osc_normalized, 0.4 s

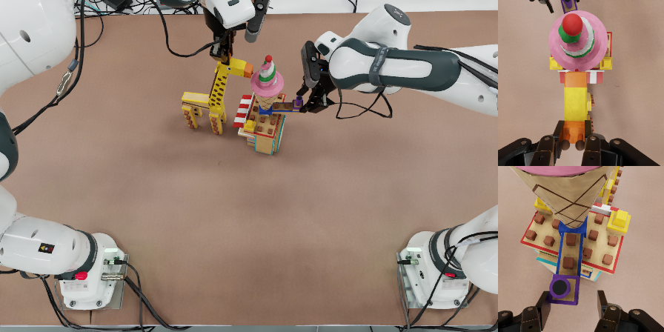R 425 -126 217, -3 43 -90, 100 8 0, 57. L 445 87 399, 0 0 -100, -96 27 0, 26. Camera -89 23 1038, 35 1 -94, 0 -100 -1

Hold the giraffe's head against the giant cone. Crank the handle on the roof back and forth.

[0.135, 0.050, -0.002, -0.006, 0.034, 0.319, -0.25, 0.000, 0.000, 0.000, 0.000, 0.000, 0.000, 1.00]
